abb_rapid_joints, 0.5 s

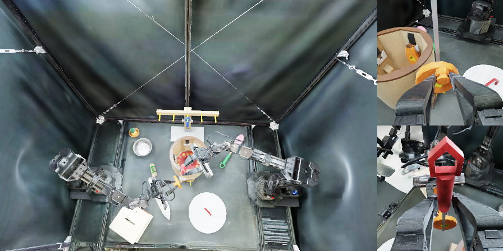R joints -20 -9 9 66 51 -74, -1 2 387, -46 82 -34, 87 50 1, 18. L joints -28 -7 37 89 53 -114, -29 46 236, 46 -83 -32, -88 -48 -3, 18. Camera -204 -17 1252, 44 0 -90, 3 -100 1
T_ROB_R: MoveAbsJ [-19.9,-9.5,9.2,65.8,51.4,-74.2], vmax, fine, tool0;
T_ROB_R: g_MoveTo 17.6;
T_ROB_L: MoveAbsJ [-28.0,-7.3,37.2,89.2,52.9,-113.6], vmax, fine, tool0;
T_ROB_L: g_MoveTo 17.8;

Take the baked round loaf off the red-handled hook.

T_ROB_R: MoveAbsJ [-19.7,-9.5,9.3,65.7,51.4,-74.1], vmax, fine, tool0;
T_ROB_R: g_MoveTo 0.0;
T_ROB_L: MoveAbsJ [-35.2,-14.4,43.4,84.6,60.9,-113.7], vmax, fine, tool0;
T_ROB_L: g_MoveTo 0.0;
